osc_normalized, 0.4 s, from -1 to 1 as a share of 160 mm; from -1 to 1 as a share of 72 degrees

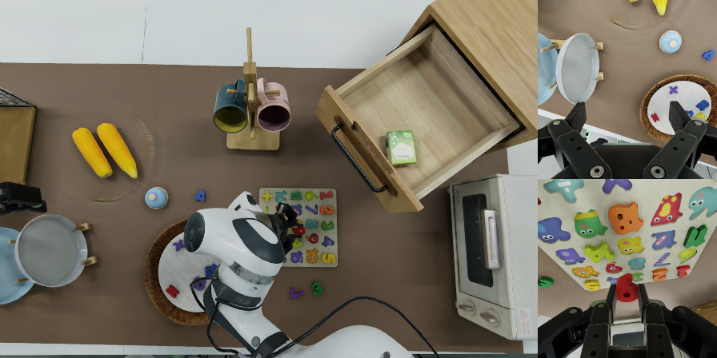R 460 -90 79, -2 -60 -80, 99 -14 9, 27. L 489 418 355, -10 1 -100, 35 -94 -4, 87. Camera 481 -15 859, 15 0 -99, 1 -100 0

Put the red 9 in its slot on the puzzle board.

[0.010, 0.011, -0.133, -0.004, 0.001, 0.002, 0.99, 0.000, 0.000, 0.000, 0.000, 0.000, 0.000, -1.00]
